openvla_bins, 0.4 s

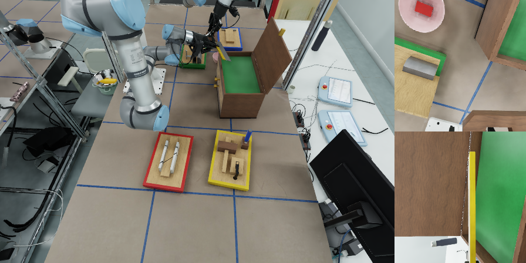R 115 -501 1189, 88 4 47, -40 60 69, 7. L 83 -615 1261, -37 63 69, 29 78 -56, 42. Camera 1006, 1 -57 -82

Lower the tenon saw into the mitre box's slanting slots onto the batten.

127 128 129 128 128 128 0 130 124 124 128 128 128 121
